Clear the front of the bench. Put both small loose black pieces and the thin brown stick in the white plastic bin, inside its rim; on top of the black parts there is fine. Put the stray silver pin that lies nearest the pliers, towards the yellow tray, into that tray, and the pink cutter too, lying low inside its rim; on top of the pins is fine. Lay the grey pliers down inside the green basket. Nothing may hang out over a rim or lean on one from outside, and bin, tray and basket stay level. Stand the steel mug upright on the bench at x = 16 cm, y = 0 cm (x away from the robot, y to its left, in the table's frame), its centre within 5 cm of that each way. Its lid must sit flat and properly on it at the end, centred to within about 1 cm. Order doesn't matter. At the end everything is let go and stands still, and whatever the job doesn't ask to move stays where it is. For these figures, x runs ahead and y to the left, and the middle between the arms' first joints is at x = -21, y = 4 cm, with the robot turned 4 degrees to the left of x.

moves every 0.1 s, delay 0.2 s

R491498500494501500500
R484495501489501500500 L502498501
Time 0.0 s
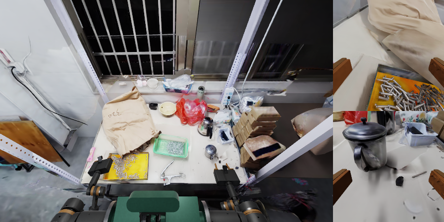C550 R591775355500537593600499500071e595769216 L377772373499538593596473512072e388781238

R470488502484501501487e507529565 L502498501
R461486502478503501487e493538605
R455482503476502501485e465531634
R451480504474502502489e445511644
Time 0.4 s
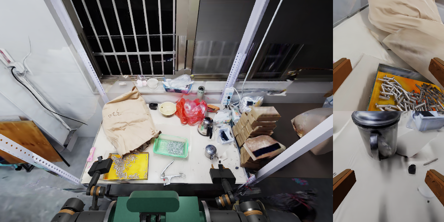C550 R581775353504562579600499496060e590776239 L377772373499538593596473512072e388781238

R455482504476502502489e445492624
R460481506481502501492e453480594
R476487504488501501493
R485491504493500501500
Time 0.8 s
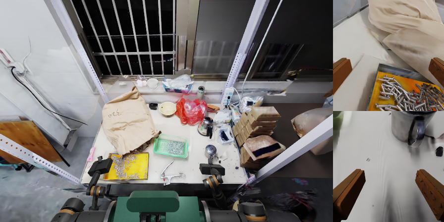C550 R562770353504586551600500492044e575779282 L377772373499538593596473512072e388781238

R493496502497501500500e498494516
R499498502e506498507
R502499501
R501499501
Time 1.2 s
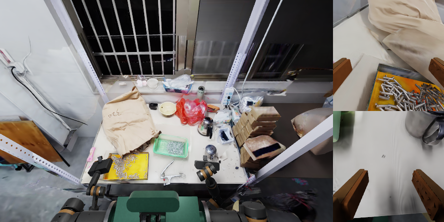C550 R558768354504589545600500491040e568775294 L377772373499538593596473512072e388781238

R501498501
R502498501
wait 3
R499500500e500500501
R497501501500501501500e500500501
R495501502500502503500e500499502
R492500502500503504500e500499503
R490501503499504505500e500498504
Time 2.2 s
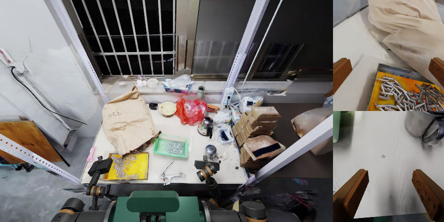C550 R557768354503589545599502490039e569775294 L377772373499538593596473512072e388781238

R488501504499505506500e500498504
R485501504499506506500e501498504
R483502503499507507500e501498505
R482503503498507508500e501498504
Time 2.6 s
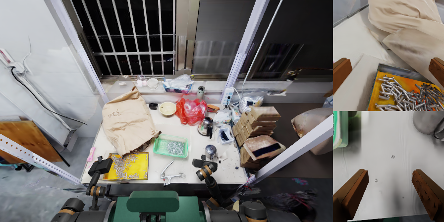C550 R551769355498590544598511482039e569774296 L377772373499538593596473512072e388781238

R480503502497508509500e501498506
R479503502497509509500e501497506
R479503501496509509500e501497506
R477504500495510510500e501497507
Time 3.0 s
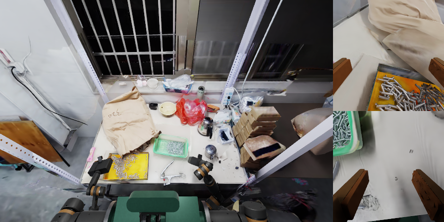C550 R542770356491591541592523469039e570773298 L377772373499538593596473512072e388781238

R477504499494511510500e501497506
R477505497493512510500e501497507
R477505496493512509500e502497506
R478505495492512509500e502497507
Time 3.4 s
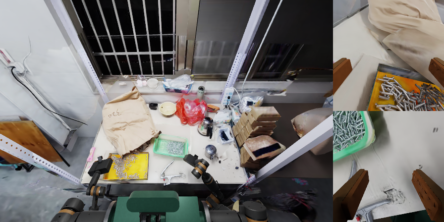C550 R532772356483592535580534451039e570772301 L377772373499538593596473512072e388781238

R477505494491513509500e502497507
R478506493490513508500e501497507
R479506491490513507500e501497506
R481505490490513507500e501497506
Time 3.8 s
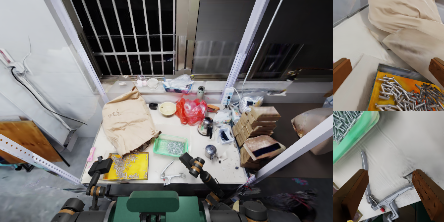C550 R522774353476594526563535431039e571771304 L377772373499538593596473512072e388781238

R482505490489513506500e502497506
R483505490489513505500e501496506
R484504490489512505500e501497505
R486505489489512504500e502497505
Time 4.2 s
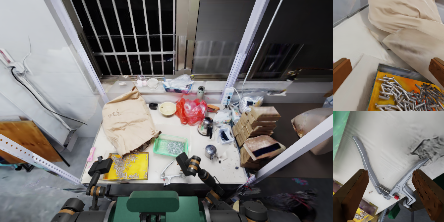C550 R513776348471594516544528414039e571769306 L377772373499538593596473512072e388781238

R487504489490512503500e502497505
R488503490490511502500e501497505
R490503491491510502500e500497505
R492503491492509501500e501498503
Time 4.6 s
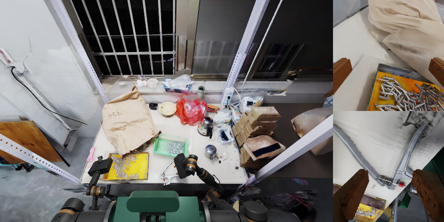C550 R507778344468594505526514404039e572768308 L377772373499538593596473512072e388781238

R493502492492508501500e500498503
R494501494493506501500e501498503
R496501495495505500500e501498503
R497501496497504500500e500499501
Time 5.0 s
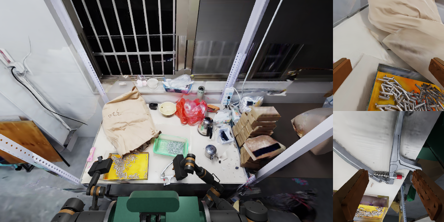C550 R504779340466594498514503401039e572767310 L377772373499538593596473512072e388781238

R498501497e500500500
Re500500500
hold
hold
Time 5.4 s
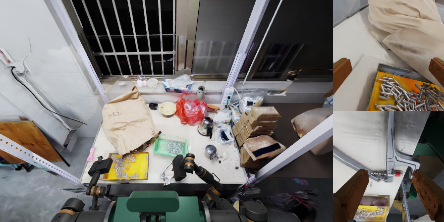C550 R503779339466594497510501401039e572767310 L377772373499538593596473512072e388781238

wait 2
R501510501500500496500
R502520501500500492500
R502524500500500493494
R501525500500500495494
R501521500
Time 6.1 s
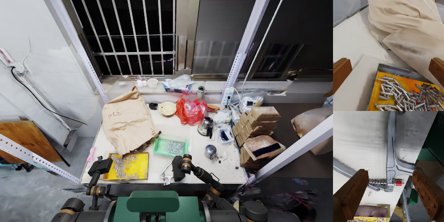C550 R503786340473596497510500400036e572767310 L377772373499538593596473512072e388781238

R501516500
R501509500500500500465
R500503499500500500465
R500500499500500500475
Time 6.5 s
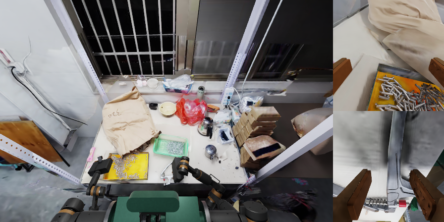C550 R504793340476597497510500400024e574768308 L377772373499538593596473512072e388781238

R500500500500500500485
R500500500500500500485
R500500500500500500485
R500488496
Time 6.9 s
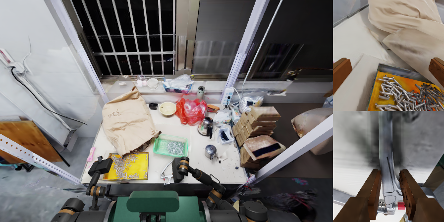C550 R504793340476597497510500400016e573768309 L377772373499538593596473512072e388781238

R500476491
R497458491
R497443492
R495457520501511501490
R496477547501522500490
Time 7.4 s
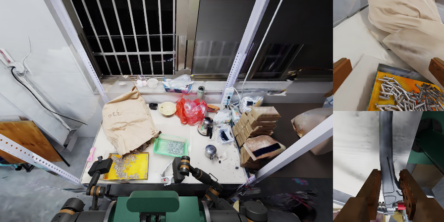C550 R504777335477597496509499400016e568764313 L377772373499538593596473512072e388781238

R498490559500526500490
R498497564500527500490
R500499564500528499490
R499499564501528500490
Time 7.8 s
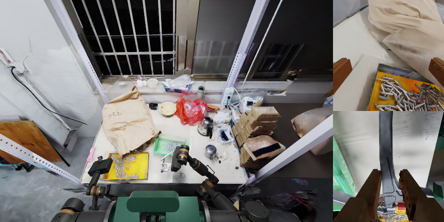C550 R503771359477597506471499404015e563755322 L377772373499538593596473512072e388781238

R499501558500526500490
R500503551500524500490
R499514534500515500490
R500525517500506499490
